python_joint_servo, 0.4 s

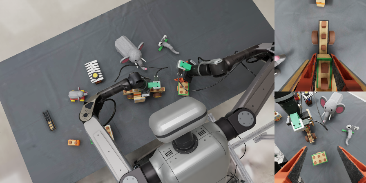R joints 39 109 -24 -31 -62 50, 322 -210 229, 44 42 -79, 67 -74 -2, 78. L joints -25 169 -76 10 73 24, 351 -45 88, -14 -29 -95, -90 44 0, 31. Camera 151 139 1281, 18 -10 -98, -49 -87 0
right.servo_j([0.688, 1.896, -0.418, -0.535, -1.088, 0.865])
right.gripper.move(0.078)
left.servo_j([-0.436, 2.958, -1.334, 0.175, 1.273, 0.416])
left.gripper.move(0.031)

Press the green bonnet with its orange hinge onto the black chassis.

left.servo_j([-0.431, 2.958, -1.337, 0.180, 1.272, 0.418])
left.gripper.move(0.019)
